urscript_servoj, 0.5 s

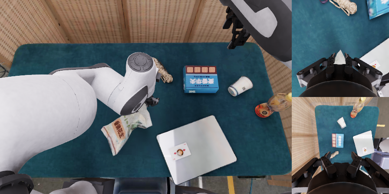R joints -22 -1 22 -106 0 105 40, 560 -243 391, 0 0 -100, -99 -10 0, 74. L joints -14 3 -15 -145 4 149 -61, 406 29 127, 2 1 -100, -27 -96 -2, 33. Camera 133 -20 868, 37 5 -93, 9 -100 -2
servoj([-0.3793, -0.0092, 0.3871, -1.8479, 0.0037, 1.8391, 0.6932]) # right
rq_move(32) # right
servoj([-0.2379, 0.0491, -0.2615, -2.5332, 0.0618, 2.5939, -1.0657]) # left
rq_move(157) # left

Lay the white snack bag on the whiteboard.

servoj([-0.3683, 0.2119, -0.2797, -2.3350, 0.1002, 2.5294, -1.5372]) # left
rq_move(254) # left
